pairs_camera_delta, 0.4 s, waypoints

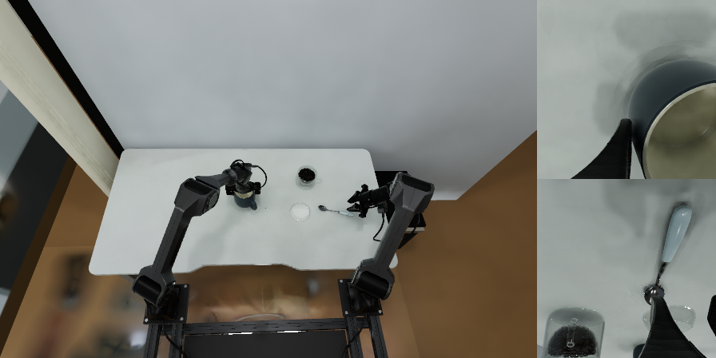R 344 111 1214, -52 35 78, -24 82 -52, 34. L -105 58 1254, -2 36 93, 100 -2 3, 89. Camera 1154, 1 -54 -84

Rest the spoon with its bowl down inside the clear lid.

R: position x=+1 y=-1 z=-1 rotation rx=-0.2 ry=-0.5 rz=+0.5 grip=+1 | L: position x=+4 y=-7 z=-1 rotation rx=+1.3 ry=+0.7 rz=-0.3 grip=-40
